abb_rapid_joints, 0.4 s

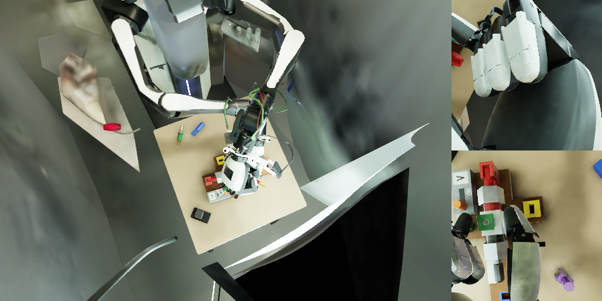R joints -14 -127 100 -74 -91 -24, 467 4 98, -5 -34 -94, -100 10 1, 39, tips 43 106 67, 46 41 73, 22 75 5, 35 74 -9, 46 75 -28. L joints -11 -90 86 4 48 102, 557 42 230, -15 21 -97, 53 -81 -25, 13, tips 39 -93 70, 39 -52 72, 22 -73 14, 36 -74 -2, 51 -73 -16. Camera 766 -135 1452, -26 10 -96, 37 93 0
T_ROB_R: MoveAbsJ [-13.9,-126.9,100.3,-74.2,-91.0,-23.5], vmax, fine, tool0;
T_ROB_R: g_MoveTo 39.4;
T_ROB_R: Set_thumb [42.8,105.8,66.8];
T_ROB_R: Set_index [45.8,41.0,73.1];
T_ROB_R: Set_middle [21.8,74.6,5.2];
T_ROB_R: Set_ring [35.1,74.4,-8.8];
T_ROB_R: Set_little [46.2,74.6,-28.1];
T_ROB_L: MoveAbsJ [-11.1,-89.7,85.9,3.8,47.6,101.5], vmax, fine, tool0;
T_ROB_L: g_MoveTo 13.2;
T_ROB_L: Set_thumb [39.5,-92.9,70.0];
T_ROB_L: Set_index [38.8,-52.5,71.8];
T_ROB_L: Set_middle [22.0,-73.2,13.8];
T_ROB_L: Set_ring [35.5,-74.0,-1.8];
T_ROB_L: Set_little [50.5,-73.1,-16.0];

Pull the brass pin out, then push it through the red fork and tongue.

T_ROB_R: MoveAbsJ [-8.2,-98.8,63.6,-66.4,-85.4,-18.2], vmax, fine, tool0;
T_ROB_R: g_MoveTo 46.0;
T_ROB_R: Set_thumb [42.8,105.5,66.8];
T_ROB_L: g_MoveTo 1.9;
T_ROB_L: Set_thumb [39.4,-93.3,70.2];
T_ROB_L: Set_index [38.8,-52.4,71.9];
